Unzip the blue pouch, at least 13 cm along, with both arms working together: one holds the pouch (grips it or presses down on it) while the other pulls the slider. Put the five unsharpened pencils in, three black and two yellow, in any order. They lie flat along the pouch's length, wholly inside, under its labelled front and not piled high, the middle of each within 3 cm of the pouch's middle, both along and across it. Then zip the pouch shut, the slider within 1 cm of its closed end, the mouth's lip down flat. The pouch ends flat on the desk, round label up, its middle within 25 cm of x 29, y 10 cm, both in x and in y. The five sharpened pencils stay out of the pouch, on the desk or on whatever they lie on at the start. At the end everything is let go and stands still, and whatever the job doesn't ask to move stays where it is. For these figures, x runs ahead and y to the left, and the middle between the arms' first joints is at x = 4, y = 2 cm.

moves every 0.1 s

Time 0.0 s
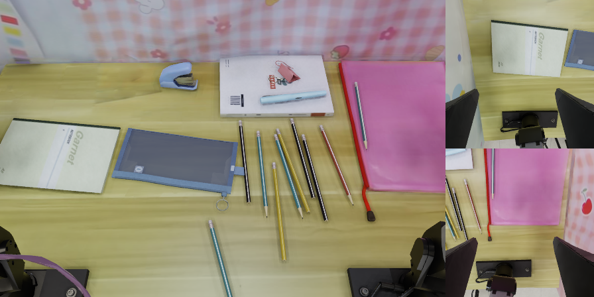C555 R590570356503587549600497498087 L412571358500588547600500500087

R475515497495499503460 L524511493502501500460
R450530494491497506460 L547523487505503500460
R432539492488497508460 L564527479507503499460
R430537491490500509460 L564523475509499499481
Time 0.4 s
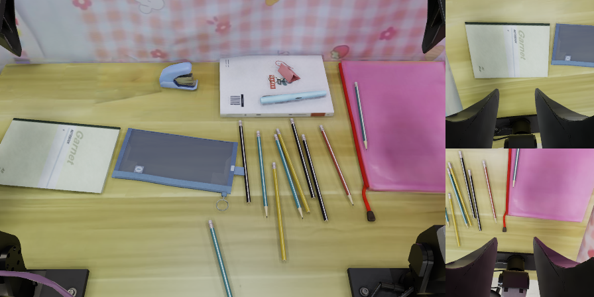C555 R573582355494593536600503507031 L429581354506587549599500489035

R430534490491502509460 L562524477509496499489
R430535490490503510480 L560527480509495499500
R428536490489504510500 L558529482509493499500
R427540491487503510500 L557528483510492498500
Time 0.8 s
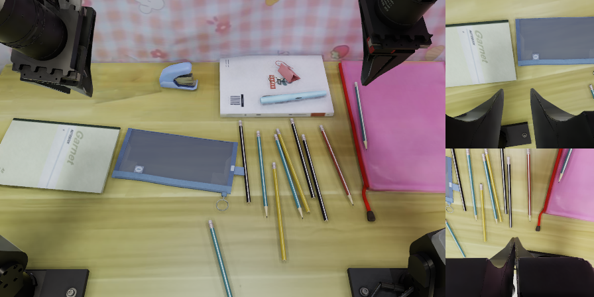C555 R550595351486596524599512511000 L453592345510583554598500481030

R425543491484503511500 L557526485511492498500
R424543490484502511500 L557525486511492498500
R423542489484502512500 L558528488511492498500
R422541487483501512500 L559530489511493498500
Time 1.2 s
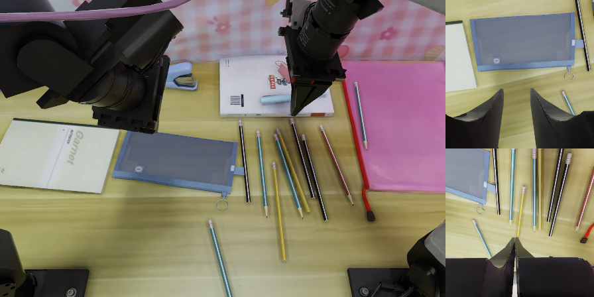C555 R526610350477597509597522511000 L476603338513579560598501478030

R425541486483500511500 L556530490511493498500
R428541486483500511500 L553529491510494498500
R443539489487501509500 L538530495509494498500
R457535492490501507500 L527531499507495498500
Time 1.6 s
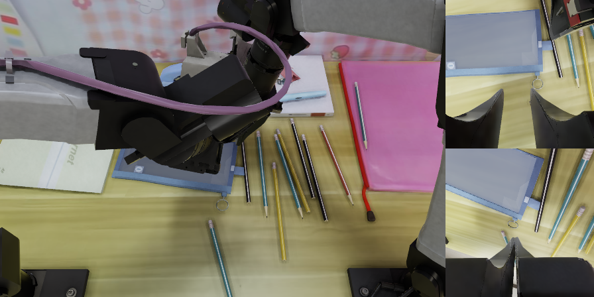C555 R506626347469595495595531509000 L494615333514575565598501479030

R473532495494502505500 L513530503506495499500
R482535495496501503500 L507531503505496500500
R490524494496501501500 L502520503504497500500
R494512494497501501500 L500508503503497500500
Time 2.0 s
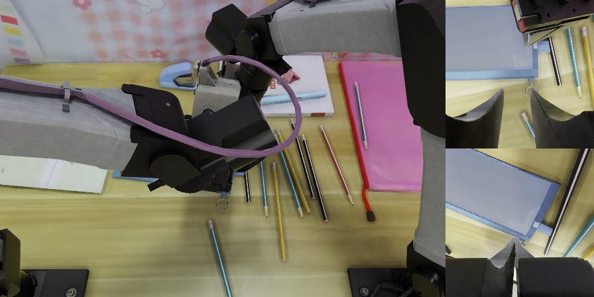C555 R501635347468594493594533507000 L497625333512573567598501481030

R494502496 L500498504503498499500
R494499497 L501496504503498499500
R494498497 L501497504503498499500
R494498498 L501496504503498499500
R494498498 L501496504503499500500
R494498498 L501496504503499500500
R493498498 L501496504503499500500
R494498498 L501496504503499500500
R494498498 L501496504503499500500
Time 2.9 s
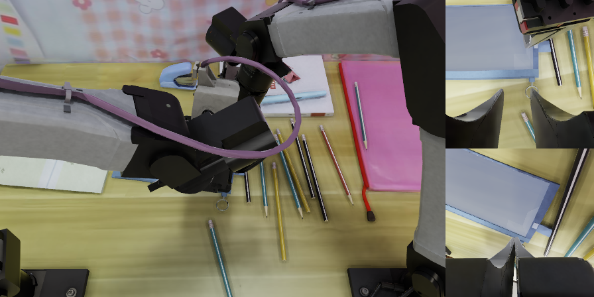C555 R502636346468594492594533505000 L496625333512573567598501481030

R494498498 L501496504503499500500
R494498498 L501497504503499499500
R494498498 L502497503
R495498498 L502498501
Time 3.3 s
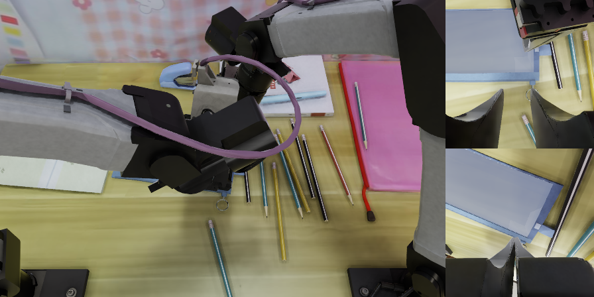C555 R501636346467594492594534506000 L496625334511572568598501482030

R496499498 L501499501
R498499499 L502499500
hold
hold
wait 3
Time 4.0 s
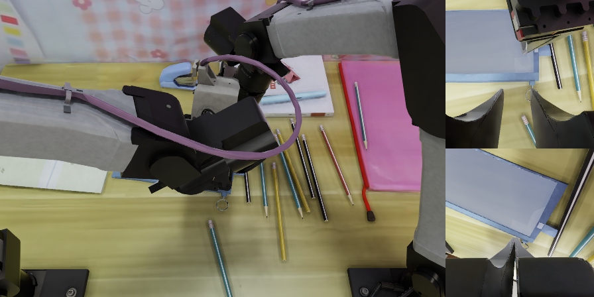C555 R500636346466594492594534505000 L497625334512572569598501482030

hold
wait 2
R500510497 L502504499
R500520495 L505508498
R502524494 L506512497
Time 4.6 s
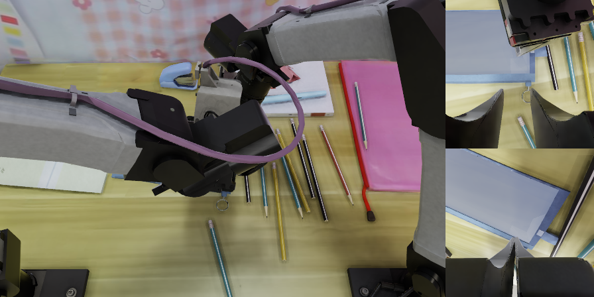C555 R500640345465593493593536506000 L498626334512571569598500482030

R502523495 L505513497
R508525496497500495500 L504513497
R514529495496500492500 L504513497
R519532495497500489500 L501510497
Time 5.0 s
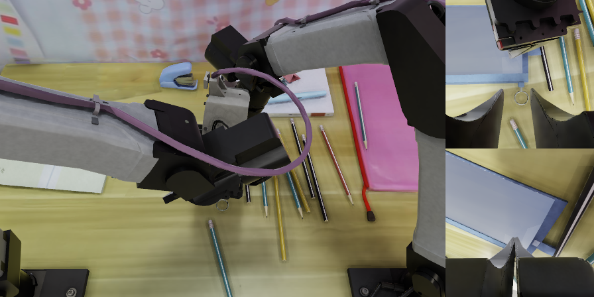C555 R500643344465593492593536506000 L501629333513571569598500482030

R526541494496500486500 L498507498
R526540494496500486500 L497504500
R525540494496500486500 L497503500
R525539494497500486500 L496503500
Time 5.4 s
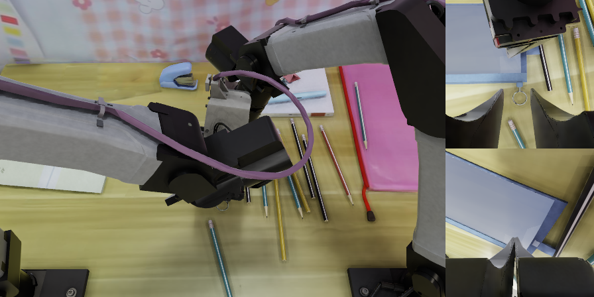C555 R500643344464593492593536505000 L501630333513571569598500482030

R525539494497499486500 L496504500
R525540493497499486500 L496503500
R525540494497499485500 L496504500
R525539494497499485500 L496504499
R525539494497499485500 L496503499
R525539494497499485500 L496504500
R525539494497499485500 L496504500
R525539494497499485500 L496504499
R525539494497499485500 L496504499
R525539494497499485500 L496504499
R525539494497499485500 L496504500
R525539494497499485500 L496504500
R525540494497499485500 L497503500
R525540494497499485500 L497503500
R525539494497499485500 L497502500
R525539494497499485500 L497502500
R525539494497499485500 L497502500
R525539494497499485500 L497503500
R525539494497499485500 L497503500
R525539494497499485500 L497502500
R525539494497499485500 L498502500
R525539494497499485500 L498502500
R525539494497499485500 L499509499
R525539494497499485500 L501518499500499501500
R525539494497499485500 L501524498
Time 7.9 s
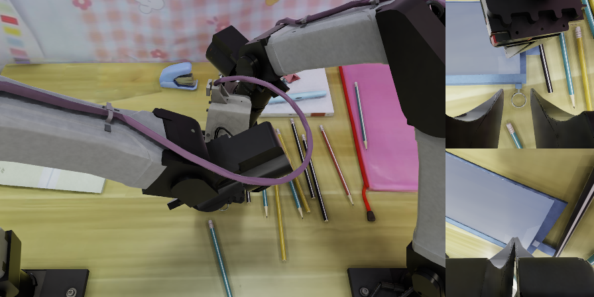C555 R500643344464593491593537505000 L502633333512571569598500483030

R525539494497499485500 L500526497
R525539494497499485500 L499521498
R525539494497499485500 L498517499
R525539494497499485500 L498513499
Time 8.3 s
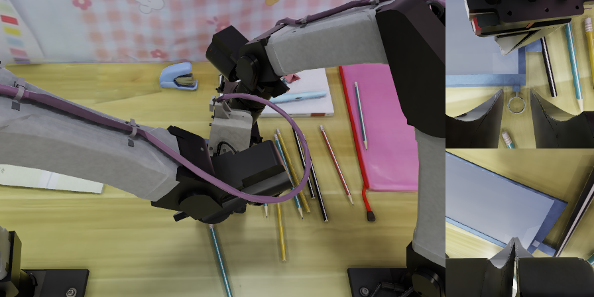C555 R500643344464593491593537505000 L502640332512571569599500483030

R525539494497499485500 L498511499
R525539494497499485500 L495512498499500503500
R525540494497499485500 L492514496498500504500
R525539494497499485500 L493510497498500503500
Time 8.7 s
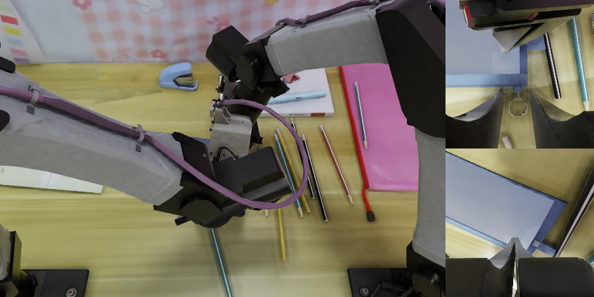C555 R500643344464593491593537505000 L502642332511571569599501483030

R525539494497499485500 L494509497498500503500
R525539494497499485500 L494509497498501503500
R525539494497499485500 L494509497498501503500
R525539494497499485500 L494509497498501503500
R525540494497499485500 L494509497498501503500
R525539494497499485500 L494509497498501503500
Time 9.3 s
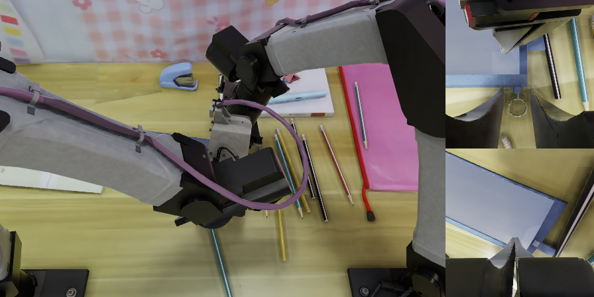C555 R500643344464593491593537505000 L502642332511571570599501484029

R525539494497499485500 L494509497497501503500
R525539494497499485500 L494509496497501503471
R525539494497499485500 L494509494497501503471
R525539494497499485500 L494508494497501503488
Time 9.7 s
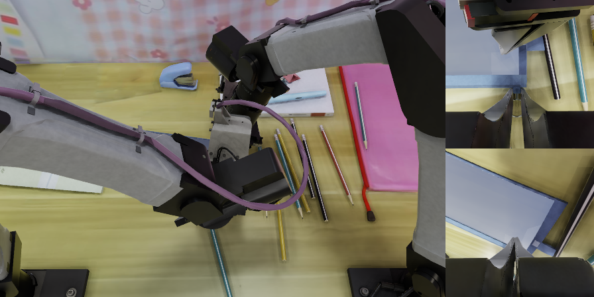C555 R500643344464593491593537505000 L502642332511571570599501484009

R525539494497499485500 L493509495497501504493
R525539494497499485500 L493509495497501504493
R525539494497499485500 L494509495497501504493
R525539494497499485500 L494508495497501503493
R525539494497499485500 L494508495497501503493
R525539494497499485500 L493509495497501504493
R525539494497499485500 L493509495497501504493
R525540494497499485500 L494508495497501504493
R525540494497499485500 L494508495497501503493
R526539494497499485500 L494508495497501503493
R526539494497499485500 L494508495497501503493
R525539494497499485500 L493509495497501504493
R525539494497499485500 L493509495497501504493
R526539494497499485500 L494508495497501504493
R525539494497499485500 L494508495497501503493
R525539494497499485500 L495508495497501503493
R526539494497499485500 L494508495497501503493
R525539494497499485500 L494509495497501504493
R525540494497499485500 L493509495497501504493
R525539494497499485500 L494508495497501503493
R526539494497499485500 L494508495497501503493
R526539494497499485500 L494509495497501504493
R525539494497499485500 L494508495497501504493
R525539494497499485500 L494508495497501503493
R525539494497499485500 L495508495497501503493
R526539494497499485500 L494508495497501503493
R526540494497499485500 L485505500498501504493
R526539494497499485500 L475502504499500505493
R526539494497499485500 L460502506499500506493
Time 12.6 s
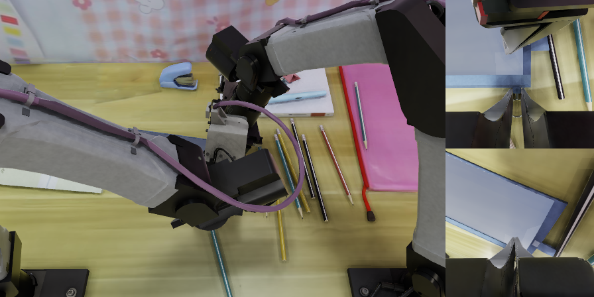C555 R500643344464593491593537505000 L500642332511570571599501484009

R526539494498499485500 L450502507498501506493
R526540494498499485500 L444502508498501505493
R526540494498499485500 L442502508497502505493
R526539494498499485500 L442502508497502505493
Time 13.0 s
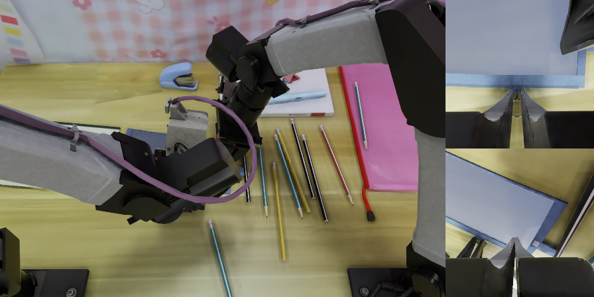C555 R500643344463593491593537505000 L484642335509570571599502485009

R526539494498499485500 L443502507498502504492
R526539494498500485500 L444502507498502504492
R526540494498500485500 L445502507498502504492
R526540494498499485500 L448501506498503504493
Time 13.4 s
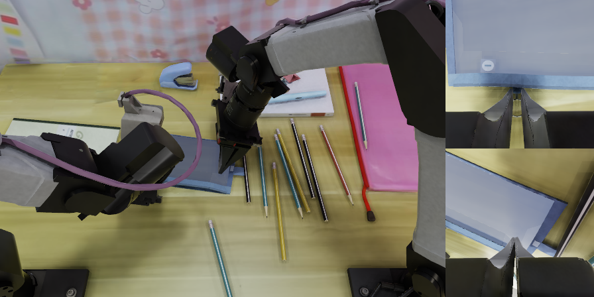C555 R499643344463593491593537505000 L466642338508571570599502487009

R527540494498499484500 L451501506498503503492
R527539494498499484500 L459501505498504503492
R527540494498499484500 L466501503498504503493
R527539495498499484500 L480501501499504503492
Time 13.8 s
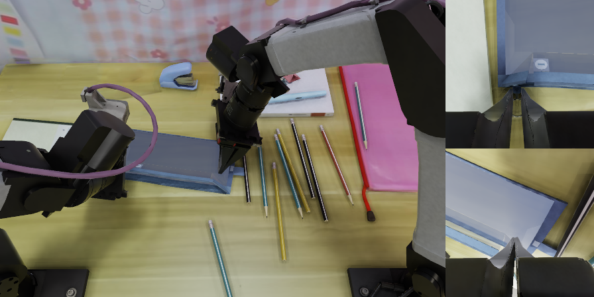C555 R499643344463592491593538505000 L453642340507571570599502487009

R527540494498499484500 L490501500499504502493
R526539495498499484500 L496507494496505502493
R527539495498499484500 L498513489494506502492
R527539495498499484500 L498513489494506502492
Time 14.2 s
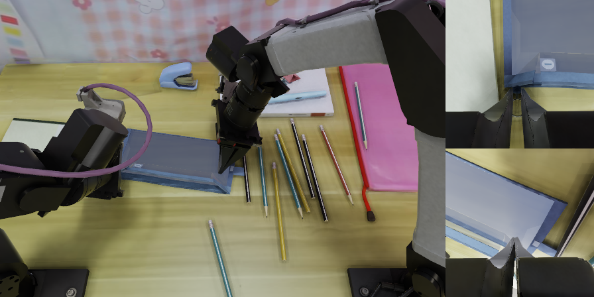C555 R499643344463592491593538505000 L452642340508571570599502487009

R527540495498499484500 L498512489494505502492
R526539495498499484500 L498512490494505502492
R526539495498499484500 L498512490495505502492
R527539495498499484500 L498511490495505501493
R527539495498499484500 L498511490495505501492
R527539495498499484500 L498511490494505501493
R527539495498499484500 L497512489494505502492
R516524497499500491500 L498512489494505502519
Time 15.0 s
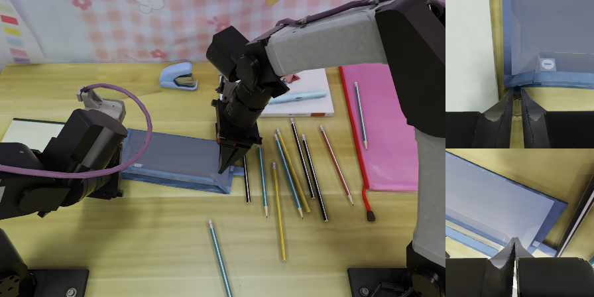C555 R499643344463592491593538505000 L452642340508571570599503486010

R506509499499500497500 L498512490494505502519
R504492499500500498500 L499501495497502500516
R501475500500500499500 L502489500500500498500
R506463494511502496500 L502477498499502499500
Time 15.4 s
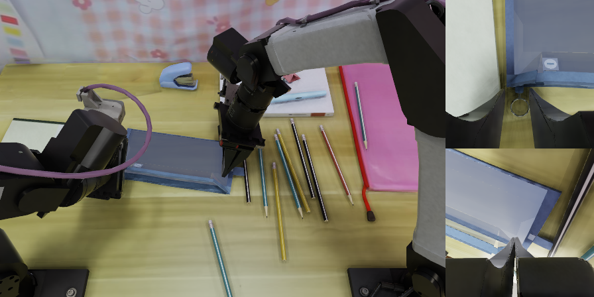C555 R501642342466593488594534504000 L451642339506572569599505486027

R506452493525503495500 L504463498499505498500
R512455487538505492500 L510461510501522496500
R521470483543509488500 L517464524502538494500
R530487483544513483500 L517475527500553497500
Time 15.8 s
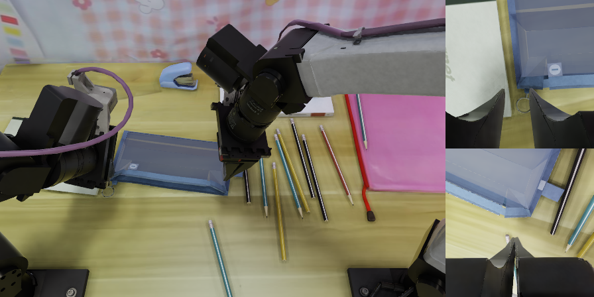C555 R503630331471594518595527516000 L448636342514574565596505474027

R535493486546517481500 L521481524499564499500
R533496493548518483500 L526481523500570498500
R531496497549518487500 L528477524502572495500
R524506509538516492500 L528475525504572493500
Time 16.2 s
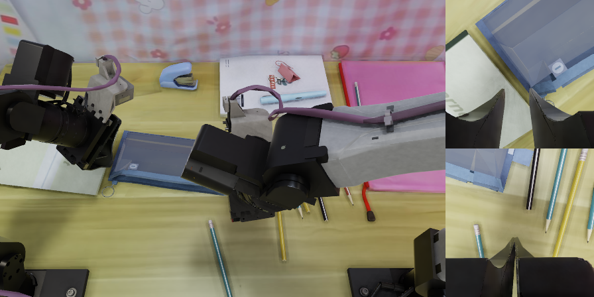C555 R511634320489582555598502518000 L449637348542583536568498426027

R517512518527514498500 L526474529507571490500
R510507521517511500500 L524476534509570488500
R509503515511507498500 L521479538511568487500
R504496511508504499500 L519491535515550486500
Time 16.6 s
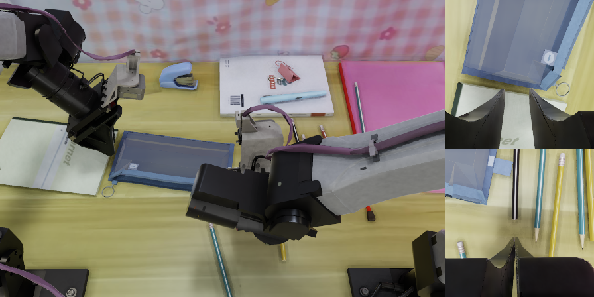C555 R513637323494574567600500509000 L452636353556583494510486402027

R503496509506503499500 L516502530517533486500
R503497508506502499500 L512499518513518488500
R503497508505502499500 L510492514509510490500
R504497508505502498500 L509486514508505491500
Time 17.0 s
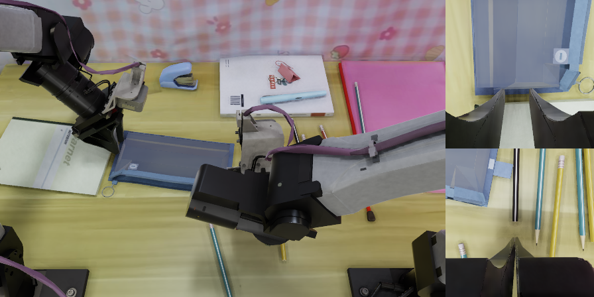C555 R513637323494573568600500508000 L453640355558581487488492401027

R504497507505502498500 L508485514506502491500
R503497507505502498500 L508486513505501492500
R504497507505502498500 L508486513505500492500
R504497507505502498500 L508486513505500492500
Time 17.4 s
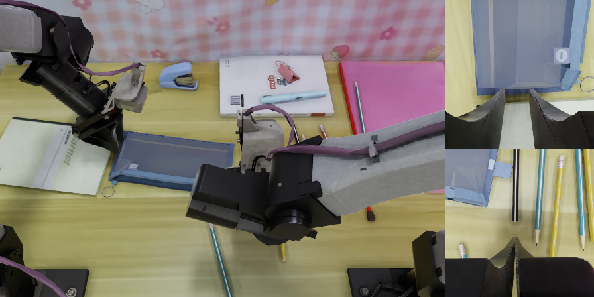C555 R513637323494573568600500508000 L453640356558580487487494401027

R503497507505502498500 L508486512505500492500
R503497507505502498500 L508486512504500492500
R504497507505501498500 L508486511504500492500
R504497507505501498500 L508486511504500492500
R504497507505501498500 L508486511504500492500
R503497507505501498500 L508486511504500492500
R503497507505501498500 L508486511504500492500
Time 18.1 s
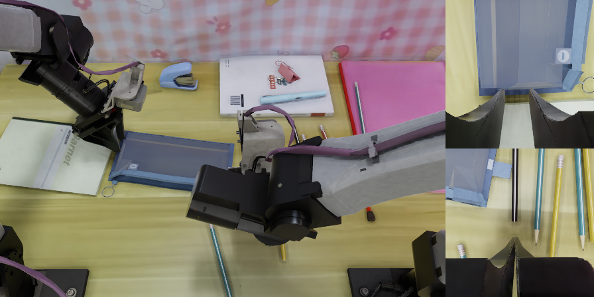C555 R513637323494573568600500508000 L454639357559580488487495401027

R503497507505501498500 L507487510504500493500
R503497507505501498500 L506490507503500495500
R503497507505501498500 L504494503501500497500
R503497506504501498500 L502495503
